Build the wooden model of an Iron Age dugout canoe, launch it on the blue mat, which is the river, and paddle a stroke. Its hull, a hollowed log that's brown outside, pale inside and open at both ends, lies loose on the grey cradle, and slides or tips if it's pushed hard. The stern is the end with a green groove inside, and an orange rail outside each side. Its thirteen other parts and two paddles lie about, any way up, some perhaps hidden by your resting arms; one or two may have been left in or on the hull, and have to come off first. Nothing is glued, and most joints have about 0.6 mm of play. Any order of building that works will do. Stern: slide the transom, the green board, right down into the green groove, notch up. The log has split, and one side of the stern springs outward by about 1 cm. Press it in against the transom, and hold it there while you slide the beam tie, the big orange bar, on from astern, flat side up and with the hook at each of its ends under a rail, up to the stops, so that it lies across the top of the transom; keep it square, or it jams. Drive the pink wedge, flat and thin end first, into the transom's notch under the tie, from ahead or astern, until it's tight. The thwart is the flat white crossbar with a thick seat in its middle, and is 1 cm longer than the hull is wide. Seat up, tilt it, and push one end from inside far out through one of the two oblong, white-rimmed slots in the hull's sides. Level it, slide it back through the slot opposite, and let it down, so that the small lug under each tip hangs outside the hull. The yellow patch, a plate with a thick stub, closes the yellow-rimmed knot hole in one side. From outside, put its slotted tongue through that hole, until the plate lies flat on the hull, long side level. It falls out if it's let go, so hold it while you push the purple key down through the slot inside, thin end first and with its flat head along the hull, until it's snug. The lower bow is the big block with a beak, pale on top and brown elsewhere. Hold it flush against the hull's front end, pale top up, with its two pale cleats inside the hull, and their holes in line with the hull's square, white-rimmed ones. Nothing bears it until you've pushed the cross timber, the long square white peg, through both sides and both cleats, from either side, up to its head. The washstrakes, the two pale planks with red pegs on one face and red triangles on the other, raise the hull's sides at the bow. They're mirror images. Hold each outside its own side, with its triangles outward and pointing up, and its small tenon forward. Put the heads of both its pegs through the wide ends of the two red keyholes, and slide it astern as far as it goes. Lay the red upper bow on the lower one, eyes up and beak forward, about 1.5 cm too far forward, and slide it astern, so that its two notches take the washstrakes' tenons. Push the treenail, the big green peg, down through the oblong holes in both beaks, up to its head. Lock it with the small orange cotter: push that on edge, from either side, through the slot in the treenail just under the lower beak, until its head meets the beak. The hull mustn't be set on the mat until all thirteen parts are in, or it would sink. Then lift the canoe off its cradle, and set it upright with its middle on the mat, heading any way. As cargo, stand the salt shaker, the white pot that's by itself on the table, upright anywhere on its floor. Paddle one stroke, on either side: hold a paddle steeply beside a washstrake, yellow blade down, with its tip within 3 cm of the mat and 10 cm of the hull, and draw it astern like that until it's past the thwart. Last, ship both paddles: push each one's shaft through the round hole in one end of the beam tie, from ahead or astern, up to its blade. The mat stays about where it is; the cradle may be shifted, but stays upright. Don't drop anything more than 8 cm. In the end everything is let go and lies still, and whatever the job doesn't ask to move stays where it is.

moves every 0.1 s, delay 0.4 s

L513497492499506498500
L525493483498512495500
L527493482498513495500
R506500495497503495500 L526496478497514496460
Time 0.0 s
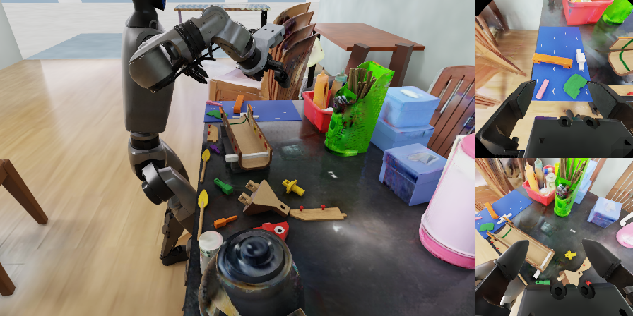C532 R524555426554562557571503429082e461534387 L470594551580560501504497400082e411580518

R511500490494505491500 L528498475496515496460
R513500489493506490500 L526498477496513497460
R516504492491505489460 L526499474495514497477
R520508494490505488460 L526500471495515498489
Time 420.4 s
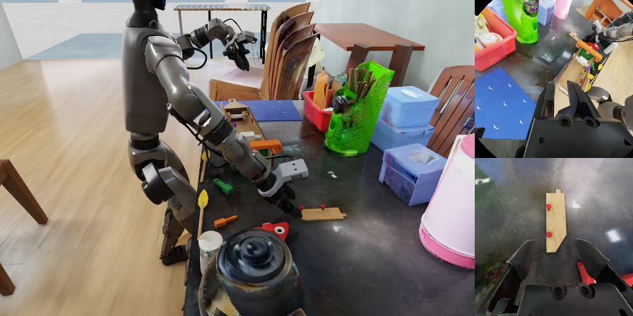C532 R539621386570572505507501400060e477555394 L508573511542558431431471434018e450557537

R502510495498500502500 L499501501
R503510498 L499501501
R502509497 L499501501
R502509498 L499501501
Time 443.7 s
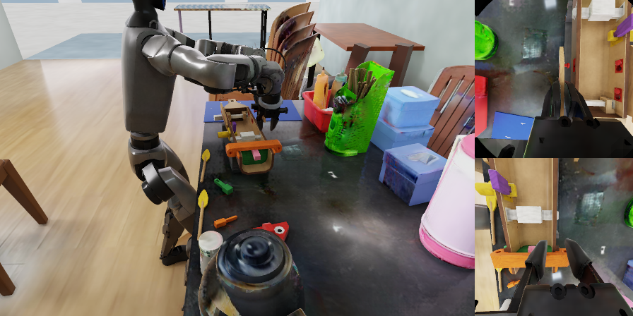C532 R522597443496597525598499519028e492542402 L520599487509587452402499480006e472555514

R499503492497501501500
R499503492497502501500
R500503492497502501500
R500503492498502501500
R500503493
R499503493
R499503492497501501500
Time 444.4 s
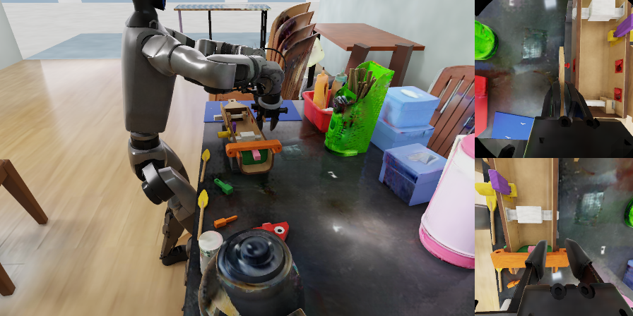C532 R521597443496597525598499519028e492542402 L520599487509587452402499480006e472555514

R499503492497502501500
R500503492497502501500
R498504501505502502500 L499501500
R497505510512501503500 L498502501
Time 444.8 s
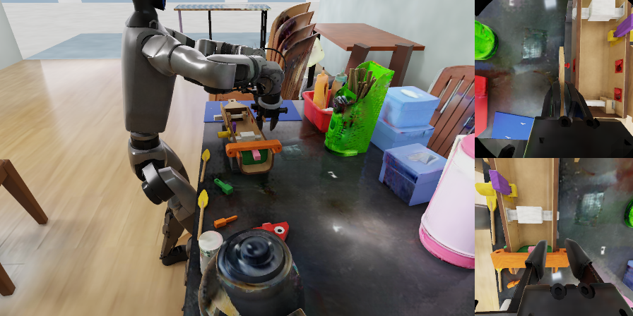C532 R521597443496597525598499519028e492542402 L520599487509587452402499480006e472555514

R496504518518501504500 L496503501501500500495
R498502520519501503500 L495505502
R497502522519501503500 L495506502
R497503521518501503500 L496505501501500500495
R499502513512501503500 L497504501
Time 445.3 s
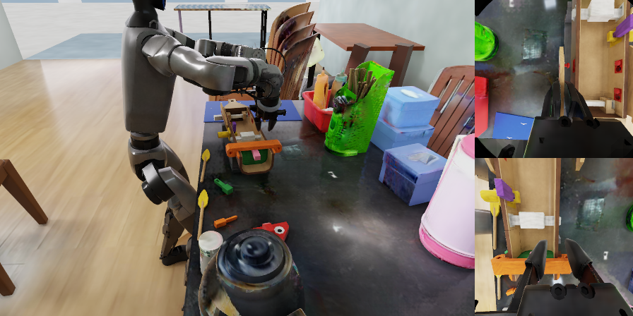C532 R520599446493594533598500519028e491543402 L520599487509587452402499481006e472555515

R499502510511500502500 L498503501
R499502508510501502500 L498503501
R498503508510501502500 L498503502
R499502506507501502500 L499502502
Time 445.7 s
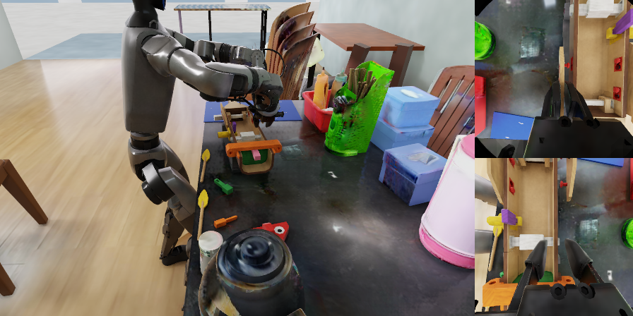C532 R519599454490584554598499519028e490546401 L519600487509588453402500481006e471556516

R499505504504501502500 L499502501
R499507502 L499502501
R498510501 L499502501
R498511499 L499502501
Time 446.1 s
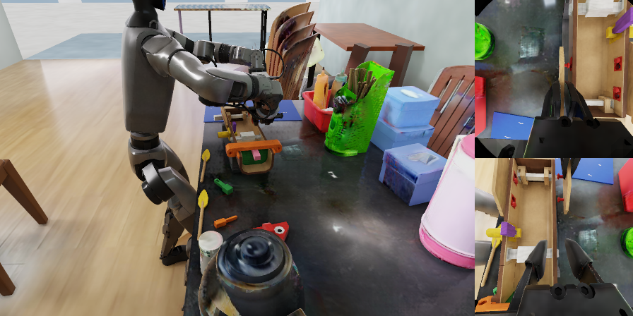C532 R519599458489576564598499518028e490548401 L518600487509588453402500481006e471557516

R498510497497500501500 L499502501e501496502
R499508494496500501500 L499502501e501496502
R499506493497500501500
R499506493497501501500 L499501498
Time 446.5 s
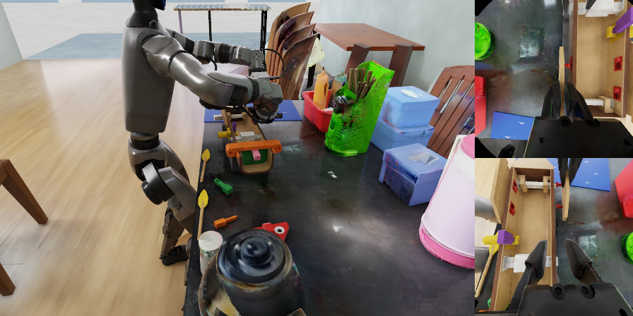C532 R518600462489573568598499518028e490550402 L518600487509588453402500481006e471557516

R499505494
R498505494
R498505494
R499505494
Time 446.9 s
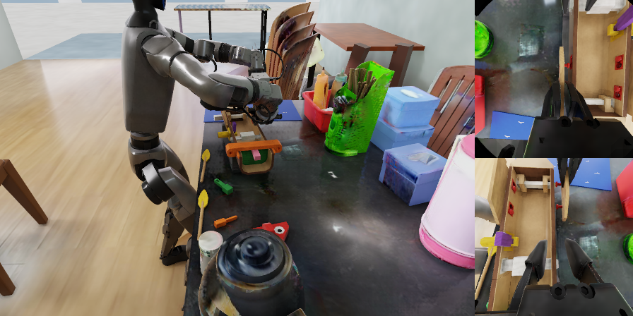C532 R518601462489573568598499518028e491551402 L518601488509588454402500481006e471556517

R499505493
R499505493
R499505494
R499505493
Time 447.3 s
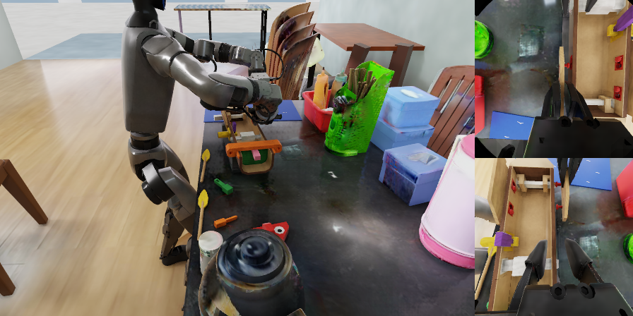C532 R518601462489573567598499518028e491551403 L518601488509588454402500481006e471556517

R499505493
R499505494
R499505494
R499505493
R499505494
R499505494
R499505493
R499505494
R499505494
R499505493
R499505493
R499505494
R499505493
R497512494497500501500 L500501500
R496516495496500501500 L501501500
R496518495496500501500 L501501501499500500495
R497516496496500501500
R498514497497501502500
R497512497497500501500
R498511498
R498511499
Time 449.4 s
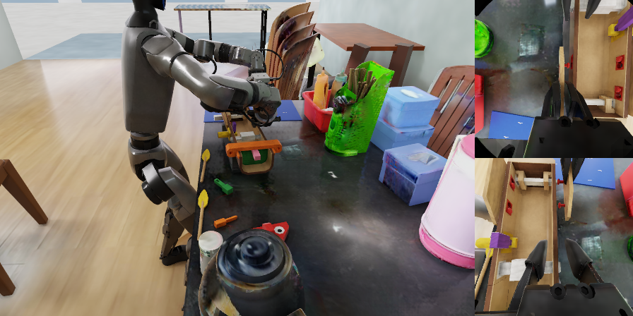C532 R518603463488573567598499518028e491552403 L518601488509588453402500480006e471556517

R498509498
R499508496497501501500
R499508495
R499507495
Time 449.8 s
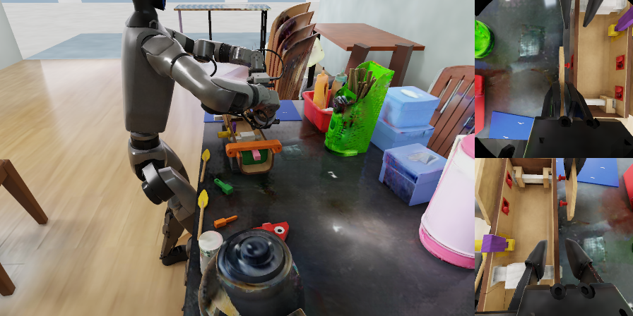C532 R517606464488573567598500518028e491554404 L518601488509588453402500481006e471556517

R499506495
R499506494
R499506494
R498505494
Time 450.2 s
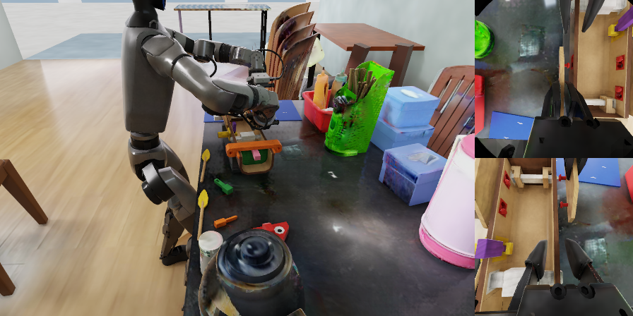C532 R517607465488573567598500518028e492555405 L518601488509588453402500481006e471556517

R498505494
R498505494
R498505494
R498505494
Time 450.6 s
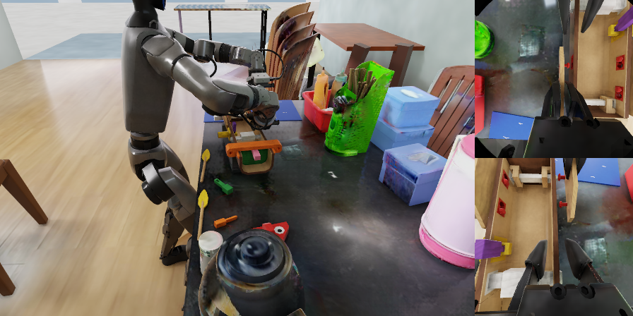C532 R517607466488573567599500517028e492555405 L518601488509588453402500481006e471556517

R498505494
R498505494
R498505494
R498505495
R499504496
R500502497
R500501497
R500501498
R500501498
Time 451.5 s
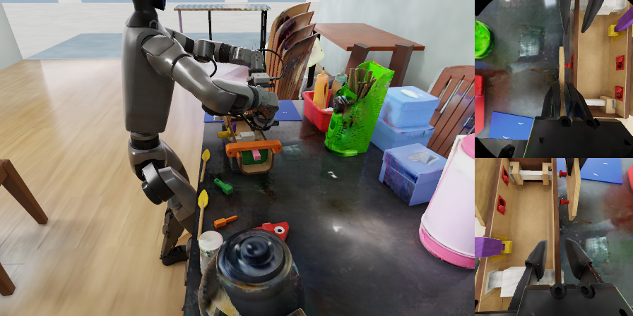C532 R517608465488574566598500517028e492555405 L518601488509588453402500481006e471556517

R500501498
R500501498
R500501498
R500501498
R500499501501500500500
R501497503502500499500
R501497504
R501497503
R501498502
R501498502
R501498502501500499473
R501498502501500500473
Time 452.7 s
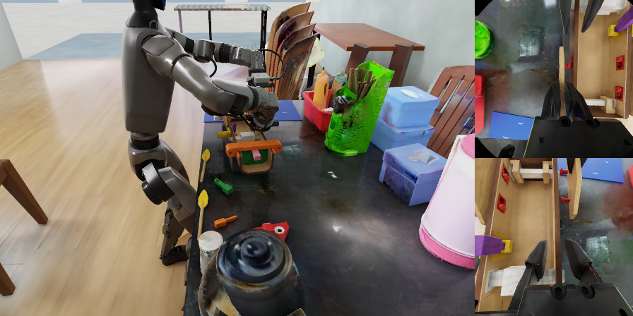C532 R517608465488574566598500518028e491555405 L518601488509588453402500481006e471556517

R501498502501500500486
R501498502501500500493
R501499502501501500493
R501499502501501500493
R500499502
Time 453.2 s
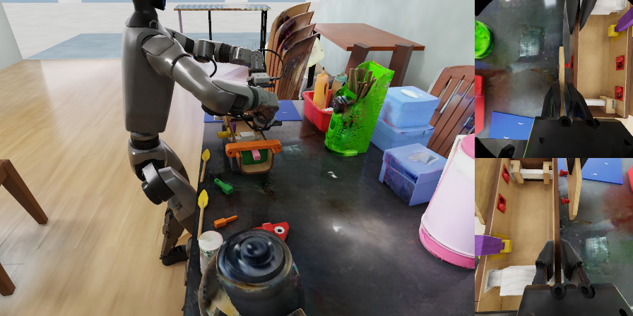C532 R517608465488574566598500518009e491555405 L518601488509588453402500481006e471556517

R501499502
R501499502
R501499502
R501499502
R500499502
R500499502
R500499502
R500499502
R500499502
R501499502
R500499502
L500498499501500499495
L499496498503501498495
L499496498503501498495
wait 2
L501500502
L499500501
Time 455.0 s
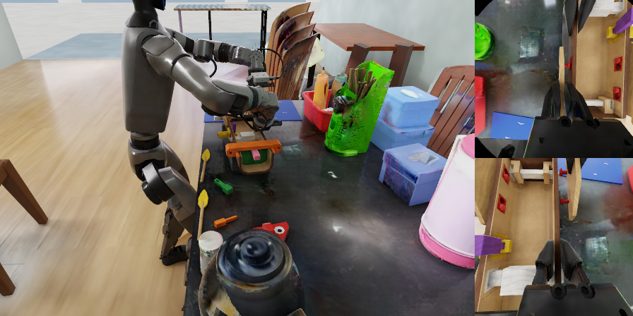C532 R517608465488574566598500518009e491555405 L518600487509588453402500481006e471556517

L496500500
L495501500
L496501501
L496502500
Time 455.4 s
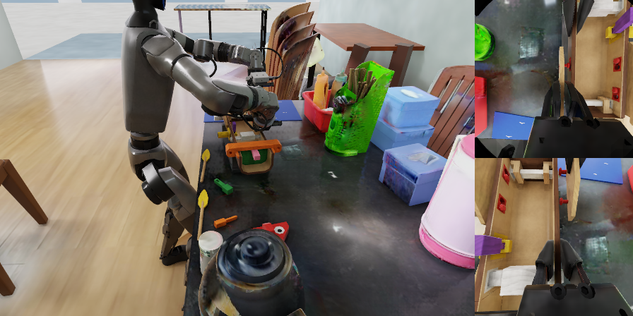C532 R517608465488574566598500518009e491555405 L518600487510588454402501482006e470556517

L496502499
L497503498
L497503497
L497503497
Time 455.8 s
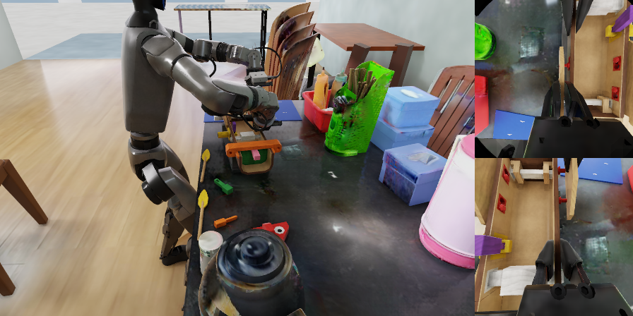C532 R517608465488574566598500518009e491555405 L517600487511589455402503481006e470556519

L497503497
L497503498
L496504499
L496504500
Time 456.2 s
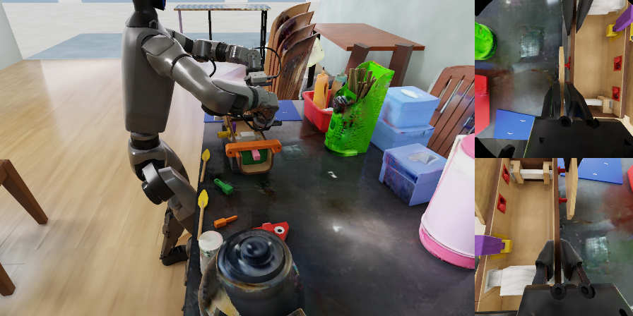C532 R517608465488574566598500518009e491555405 L517600487512589455402504481006e469556519

L496504500
L495503499
L494504498499501503495
L493504497499501503495
L493503497499501504495
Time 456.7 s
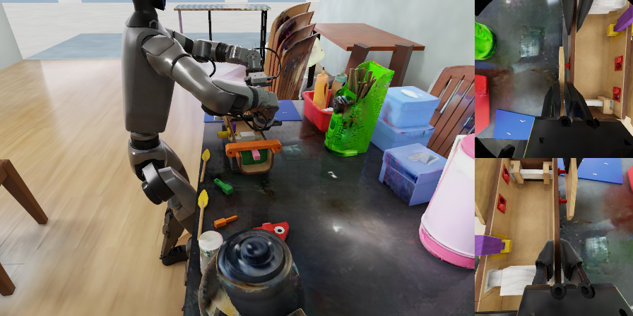C532 R517608465488574566598500518009e491555405 L517600487512589455402504481006e469556519

L492502497499501504495
L492501497499501504495
L492501497499501503495
L492502497498501503495
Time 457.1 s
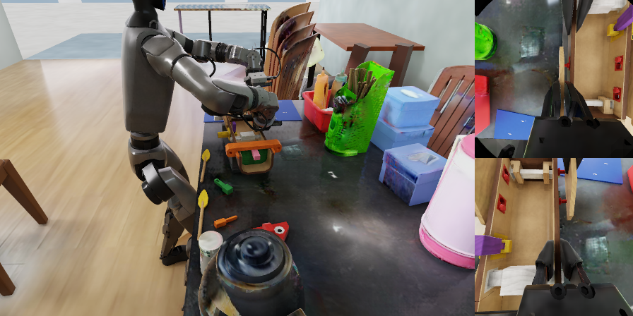C532 R517608465488574566598500518009e491555405 L517600487513589455402505481006e469557519

L492503497498501503495
L492505496498501504495
L490504496498501504495
L488503495498501504495
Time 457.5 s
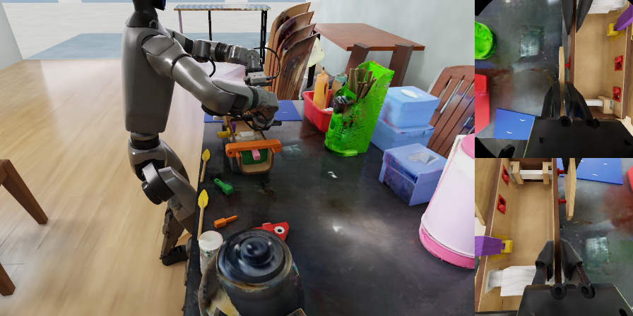C532 R517608465488574566598500518009e491555405 L517600487513589456402505481006e469557520

L488503495498501505495
L488503495498501506495
L489504495498502506495
L489503495498502506496
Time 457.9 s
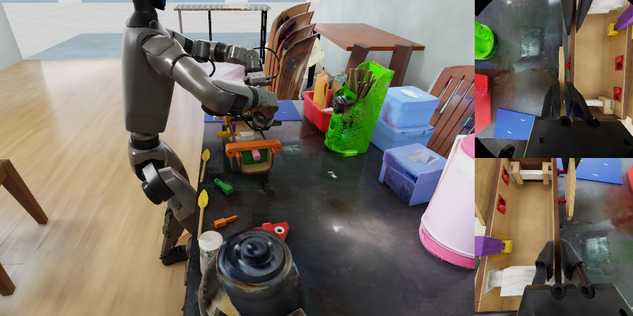C532 R517608465488574566598500518009e491555405 L517600487515589456402506481006e468557520

L489503495498502506496
L489503495498502506496
L489503495498502506496
L489503495498502506496
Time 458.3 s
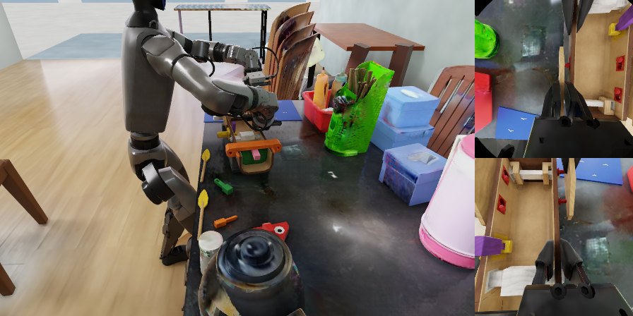C532 R517608465488574566598500518009e491555405 L516600487516589457402507480006e468557521

L489503495498503506496
L489503495497503506496
L489504495497503506496
L489503495498502506496
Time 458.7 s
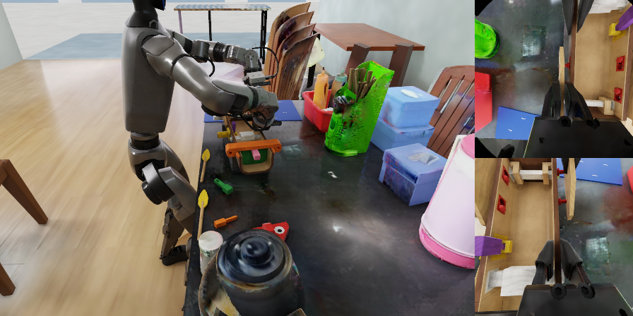C532 R517608465488574566598500518009e491555405 L516600487516589457402508479006e468557521

L489504495498502506496
L489504495498502506496
L489504495498502506496
L490504495498502506496
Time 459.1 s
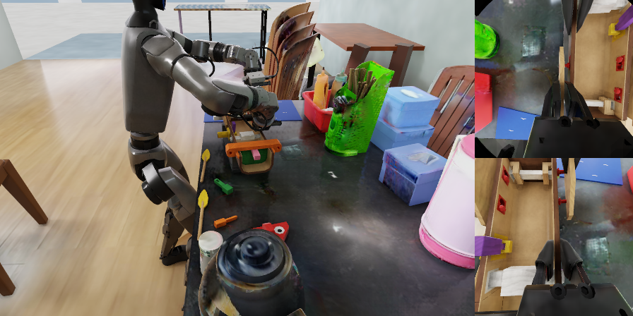C532 R517608465488574566598500518009e491555405 L516600487516589457402508480006e468557521

L492503497497502506496
L495502499497502505496
L497502500497502505496
L500501502498501504496
L499501501498500504496
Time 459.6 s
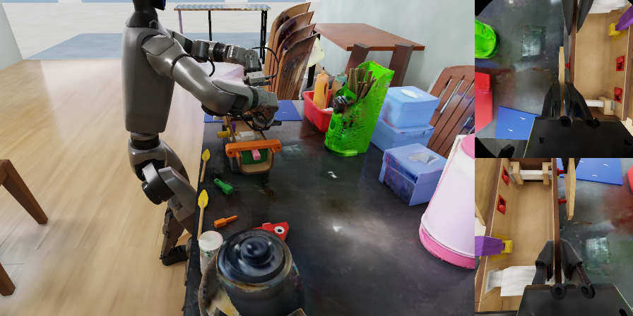C532 R517608465488574566598500518009e491555405 L516600487516589457402507480006e468557521

hold
L499499499
L499499498
L497499498
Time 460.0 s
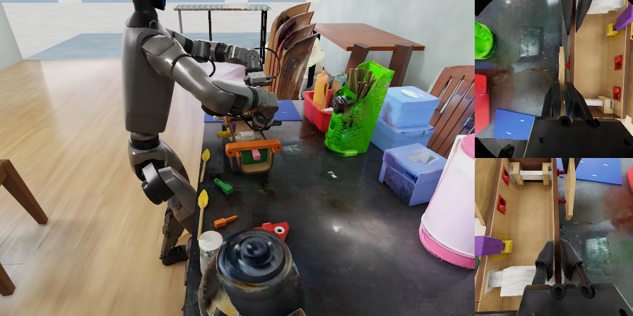C532 R517608465488574567598500518009e491555405 L517600488513588455402505481006e469557520

L496499497
L495499498
L495500498
L495501498
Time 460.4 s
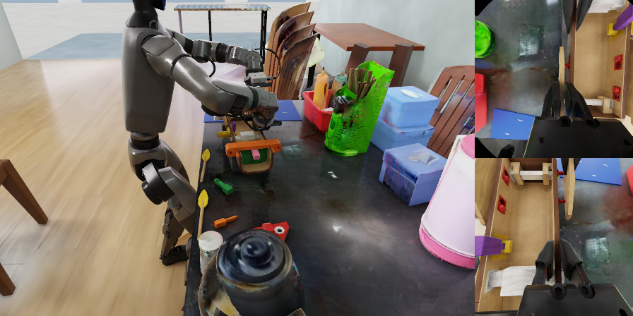C532 R517608465488574567598500517009e491555405 L517601488511588455402503481006e469557520

L495502497498501503496
L495502496498501503496
L495502495498501503496
L495502495499501503496
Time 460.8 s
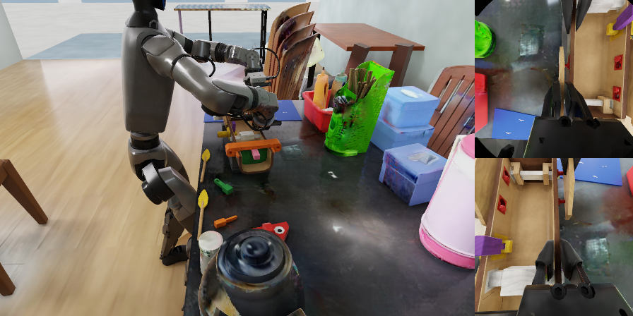C532 R517608465488573567598500518009e491555405 L516601488512588455402504480006e468557520

L495502496499501503496
L496502496499501502496
L495502497498502502496
L495502497498502502496
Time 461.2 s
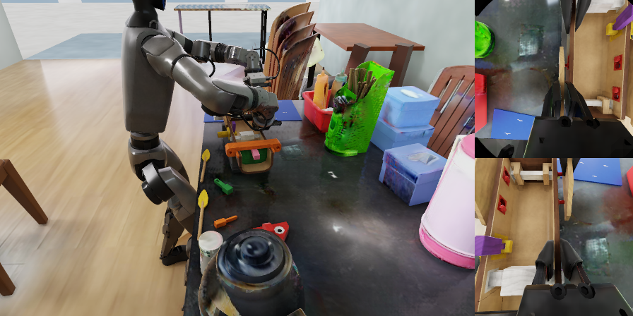C532 R517608465488573567598500518009e491555405 L516601488512588455402503480006e468557520

L495502498499501502496
L495502497499501503496
L495502497499501503496
L496503496499501503496
